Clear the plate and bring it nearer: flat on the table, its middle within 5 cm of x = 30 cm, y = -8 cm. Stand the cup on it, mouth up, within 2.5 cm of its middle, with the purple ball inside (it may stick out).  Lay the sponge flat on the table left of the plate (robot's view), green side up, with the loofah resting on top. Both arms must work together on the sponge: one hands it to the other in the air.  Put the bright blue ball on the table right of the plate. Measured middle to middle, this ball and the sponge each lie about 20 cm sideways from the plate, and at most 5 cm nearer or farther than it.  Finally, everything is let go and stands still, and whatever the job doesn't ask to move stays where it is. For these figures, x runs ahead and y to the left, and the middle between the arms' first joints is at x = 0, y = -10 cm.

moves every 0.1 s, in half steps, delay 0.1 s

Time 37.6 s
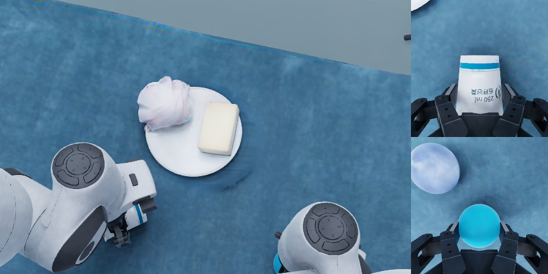C569 R539741279500600500456500410053e545583222 L456744301500600500537500407062e433585251

L496500501498500500460
L496500501498500500460
L496500501498500500460
hold
hold
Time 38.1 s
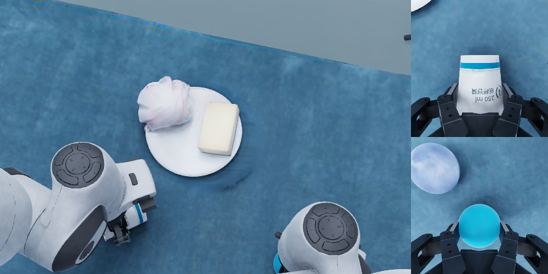C569 R539741279500600500456500410053e545583222 L456744301500600500537500407059e433585251

hold
hold
hold
hold
hold
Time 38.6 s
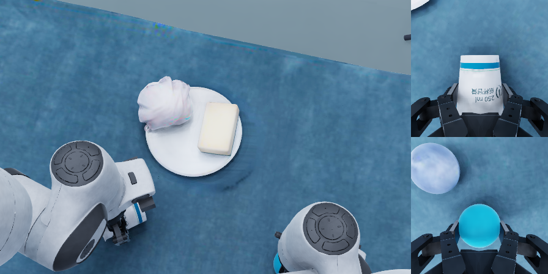C569 R539741279500600500456500410053e545583222 L456744301500600499537500407059e433585251

hold
hold
R500500502500498500532 L500474498
R500500502500498500532 L500446498
R500500502500498500532 L494430513
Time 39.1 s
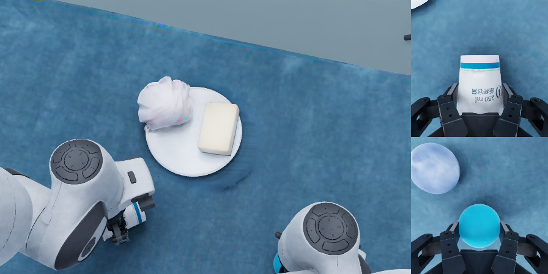C569 R539741279500600500456500410056e545583222 L455743301500600498537498407059e433585249

R500500502500498500525 L488420531
R500494502500498500517 L474438556506502501490
R500488502500498500508 L465462572506502501490
R501486504 L459484571
R497464507 L454500578
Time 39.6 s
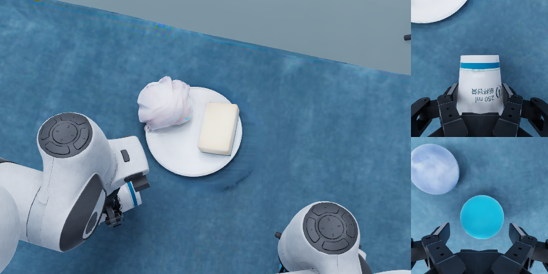C569 R539741279500600499456500410085e545583221 L453733309501600500537499407059e432583241

R496446509502494500500 L453510583
R494438511502494502500 L460514579
R482434524506484499500 L462518585
R474436534510474498500 L460518589
R470446534510470498500 L463518583
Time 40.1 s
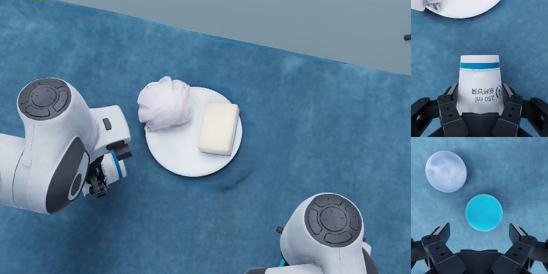C569 R539735280502600499458500409085e544582212 L446733321501600500537500407059e430584247

R467462539507464495500 L462518587
R466478543507460493500 L460518589
R468488543505464493500 L463518583
R463496550504458491500 L471534569
R460502557504454489500 L476550554
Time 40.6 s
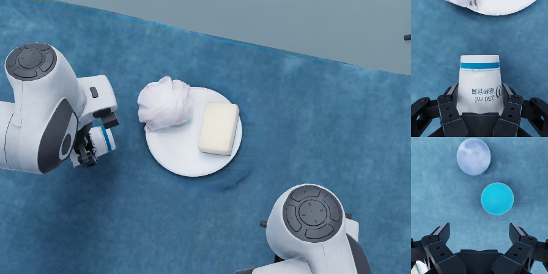C569 R534727286506600507480508402085e543581205 L439734337501600500537500407059e427588259

R456508566506448487500 L486556533
R453512572506448489500 L492558522
R448514575506448489500 L498542519
R444516576506450491500 L499526516
R438516577507450493500 L501512516
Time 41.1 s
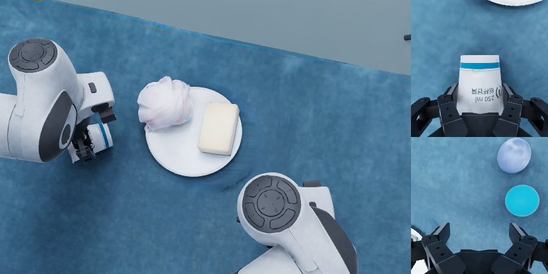C569 R530725296515598514514512402085e542582211 L437742340500600497537497407059e426593268

R435518576505450493500 L501504514507500503490
R435518576504450491500 L501502514507500503490
R433518574502450489500 L500502512507500503490
R435520574502452487500 L500502512
R437520572499452486500 L502502510
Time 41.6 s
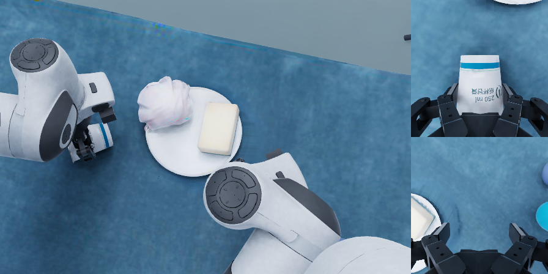C569 R523725306519595523544513411085e542583220 L437743341500600497536497407059e426593269

R437520572499452482500 L502502510
R434520570496450480500 L502502510
R432520568496448478500 L502502510
R432522568496446478500 L502502510
R434522568496446478500 L503502507
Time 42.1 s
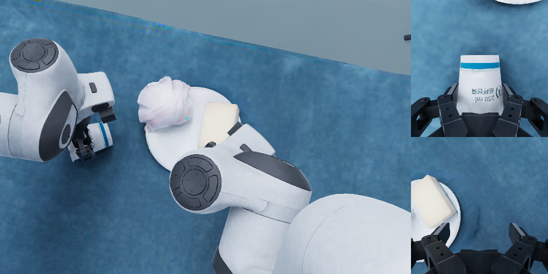C569 R516724319525591532571505430085e542586230 L436743342500600498535498406059e426593269

R434524568496446478500 L505504503
R434530568495448476500 L504504499
R435534564493450477500
R444536548493462483500
R450546536493470487500
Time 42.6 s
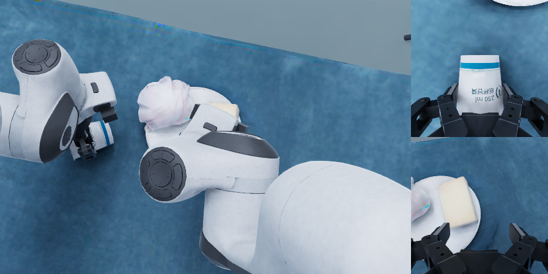C569 R509724330529587541589492454085e540590239 L437743342499600500536500407059e426594270

R457550529494476491500
R461552522494478491500
R465550519493482493500
R467548517493484495500
R469544516493484495500
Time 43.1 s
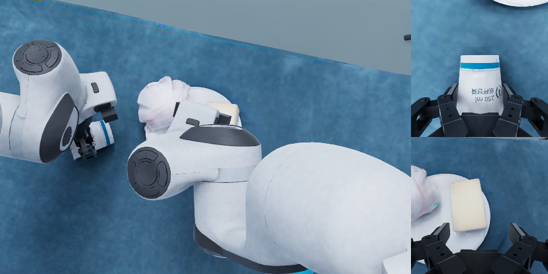C569 R505728335530585544593486465085e539593245 L437744342499600500536500407059e426594270

R470544514493486495500
R470544514493486495500
R472542512493488497500
R473538507493490497500
R476534505494492499500
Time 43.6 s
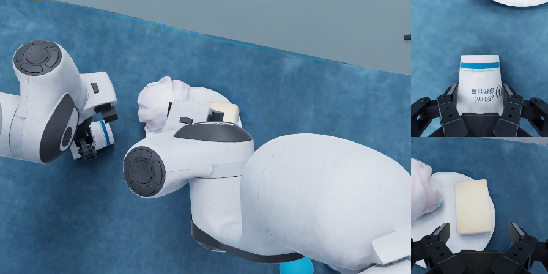C569 R504730337530584545594483470085e539595248 L437744342499600500536500407059e426594270

R476530503494492499500
R478526502496492501500
R478526500496494501500
R480526500494494501500
R477528498494496501500
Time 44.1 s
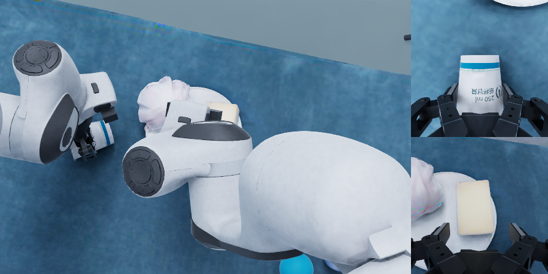C569 R503731338530584546594482471085e538596249 L437744342499600500536500407059e426594270

R477528498494496501500
R479528498494496501500
R479528498494496501500
R479528498494496501500
R479528498494496501500
R477528498494496501500
R479526498494496501500
R485520499496496503500
R492512502
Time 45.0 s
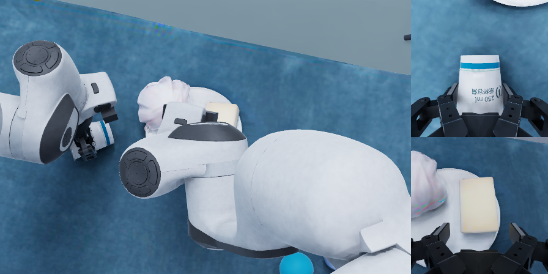C569 R502733337530584545594481472085e538597251 L437744342499600500536500407059e426594270

R494508501
R492506502
R492506502
R492506500
R492506500
R492506500
R492506500
R492506500
R492504500
R494504501
hold
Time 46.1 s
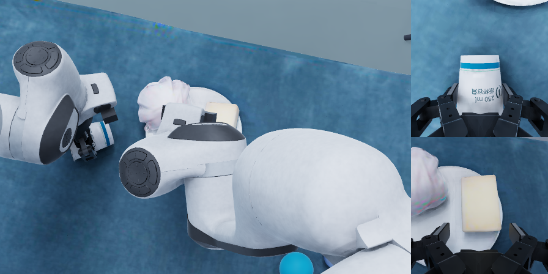C569 R501734337529585545595481473085e537598252 L437744342499600500536500407059e426594270

hold
hold
hold
hold
hold
R509510504498494500500
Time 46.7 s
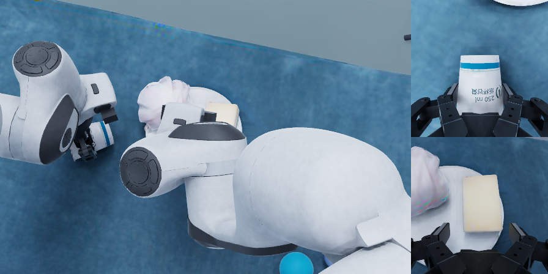C569 R501735338529585545595482474085e537598252 L437744342499600500536500407059e426594270

R516520509496486501500
R519530515496488501500
R520534517496494501500
R513534516
R507524513
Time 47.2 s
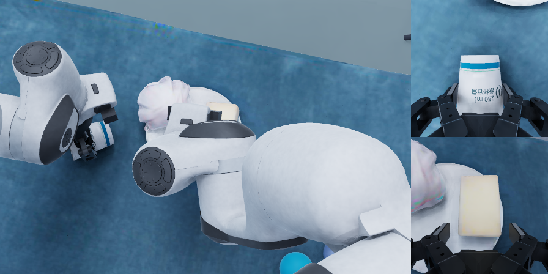C569 R503738339526585545596481479085e538600254 L437744342499600500536500407059e426594270

R502520512
R502516512
R504514511
R504516511
R504518511
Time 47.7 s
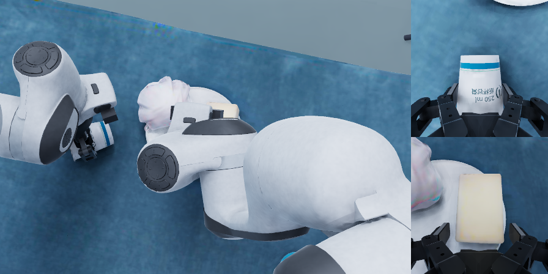C569 R504742341526586545596481480085e538602257 L437744342499600500536500407059e426594270

R503514507
R501510506
R501504504
hold
hold
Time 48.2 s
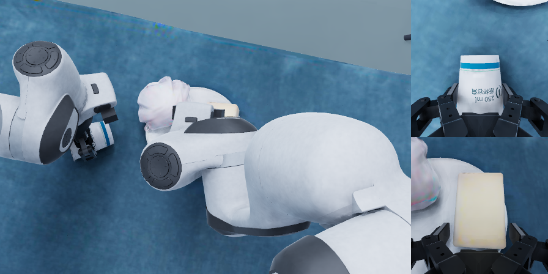C569 R505744342526586544596480481085e538604259 L437744342499600500536500407059e426594270

hold
hold
R500500500501502504460
R500500500500502502460
R500500498500502502460
R498500498500502502460
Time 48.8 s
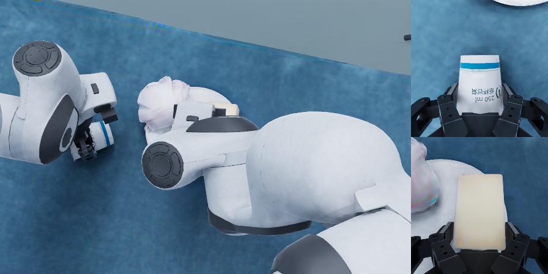C569 R505744343526586544596481481069e539604259 L437744342499600500536500407059e426594270

R498500498500502502460
R498500498500502502460
R498500498500502500460
R498500498500502500460
hold
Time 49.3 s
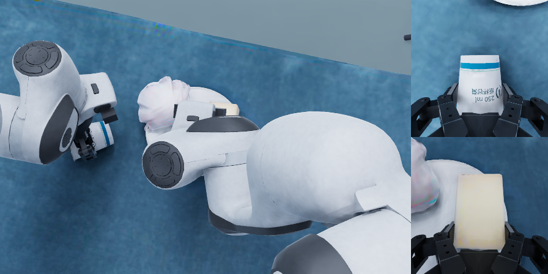C569 R505744343526586544596482480063e539604259 L437744342499600500536500407059e426594270

hold
hold
hold
hold
hold
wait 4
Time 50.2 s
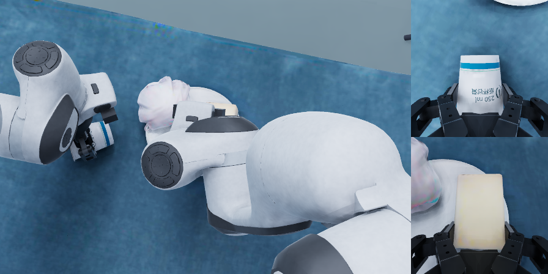C569 R504744343525586544596482480063e539604259 L437744342499600500536500407059e426594270

hold
R502470500 L500500502500500498526
R502440500 L500500502500500498526
R501420496497506507490 L500500502500500498526
R504404491496508511490 L500500500500500498519
R508410480492514520490 L500500500500500498511
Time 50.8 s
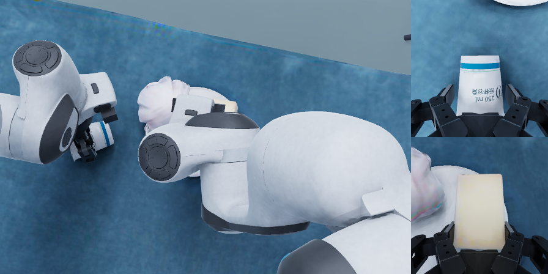C569 R503739344525587543596484476063e540602257 L437743342499600500536500407078e426594270

R508424470487520529490
R507438464485524536490
R507446462485524538490
R505450464485526540490 L502484500
R503450465487526539490 L502468500
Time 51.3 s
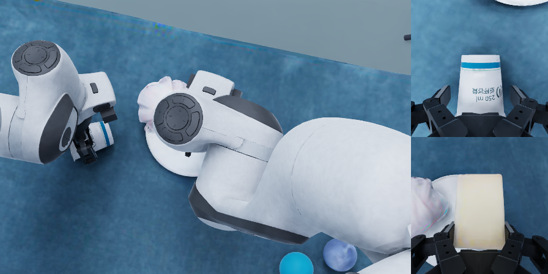C569 R503729341514594531591500460063e545596250 L437743342500600500537500407084e426593269

R504448467488526541490 L502440500
R504446467490526541490 L502416500
R506446468493526538490 L507412495500504490500
R508446470495526538490 L513416491500508478500
R511448471497528537490 L515434485499512465500
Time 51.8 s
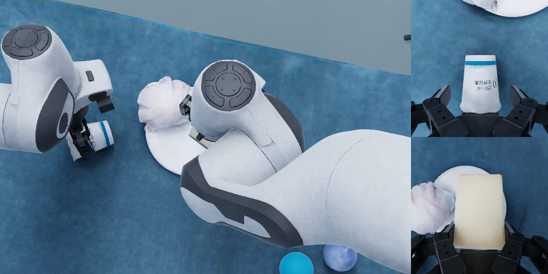C569 R502721337493598519578518440063e550592244 L438733343503600499536498407084e426589262

R513450471497528537490 L516450478500516457500
R517454472497530535490 L516460477499518455500
R519456474496530533490 L518464476499520453500
R522460475496528531490 L520464478499520453500
R524462475494528530490 L523462483501518451500
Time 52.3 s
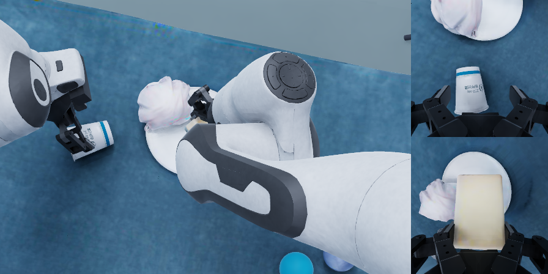C569 R499712334468593516556532424063e554588236 L443723340531595496525487404084e424586254

R523466473487526527490 L524460489501518451500
R525470471483526528490 L522460490501516451500
R523470471481524526490e443480446 L521462492501516451500
R523470473479524529490e431480448 L519464492500514449500
R522468477479524527490 L517466493502514449500
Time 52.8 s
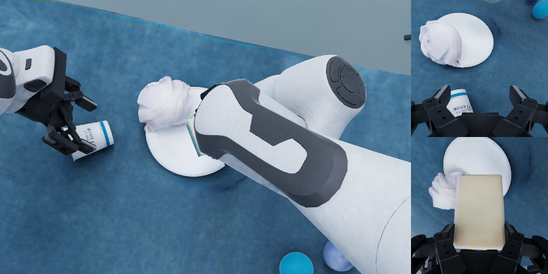C569 R499704330448584513531534411063e554586229 L448714336560580490508482402084e422586253

R522464479479526527490 L515472493502512449500
R523464481481526526490 L515478495504510448500
R525466481481526526490 L515480495504508448500
R527468482481528526490 L515482495504508448500
R529468482479528527490 L515482495504506448500
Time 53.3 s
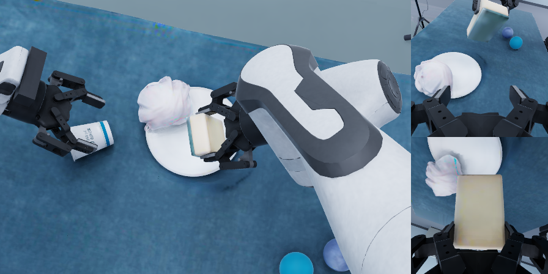C569 R497696326430571509510522403063e546584224 L454704333582556487494485401084e418587255

R529470480479530527490 L513480495504506446500
R528472478475532527490 L513482495504506446500
R528474476475532527490 L513482493504506446500
R526476475473532528490 L513484493504506446500
R525488481481524516490 L509492496502504457500
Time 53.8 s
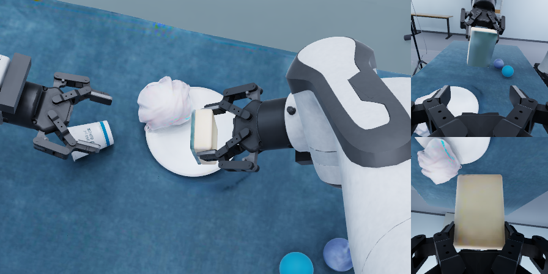C569 R497689324417555511493509401063e542583221 L458696331594529484486492401084e413590261

R524500485489518504490 L506500499499504465500
R520508490495512497490 L504504499499504474500
R519510492497508493490 L504504499499504476500
R519510492498508492490 L504506499498502478500
R521510492498508492490 L502512502497502484500
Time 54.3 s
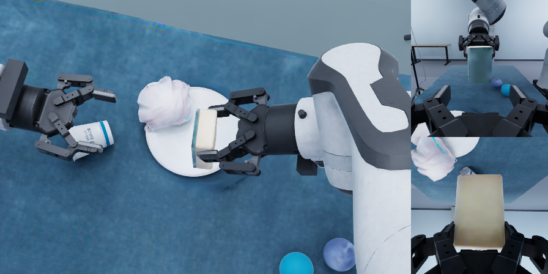C569 R498686323413547514485500401063e540583220 L460691329598505482482500402084e408594267

R521510492498506492490 L500518502497500493500
R521512492498506492490 L498522502
R521512492498506492490 L498522500
R521512492498506492490 L496520501
R521512492498506492490 L496520501
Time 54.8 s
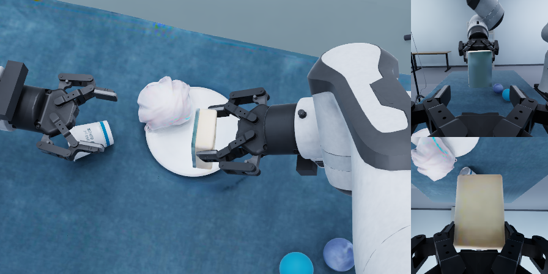C569 R498686323413547514485500401063e539583220 L461690329598501482482502402084e407596269

R521512492498506492490 L498520500494500499500
R521512492498506492490 L498522500494502499500
R519510492498506492490 L498522498494502499500
R511508494499504494490 L498522500494500499500
R504504497 L498524498494500501500
L498524498494500501500
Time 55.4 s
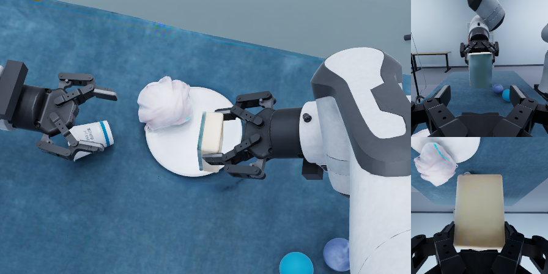C569 R500687322414549515482500402063e537583219 L461690330598500482482502402084e407596269

L498524498494500501500
L498524498494500501500
L498524498494500501500
L498522498
L496518501
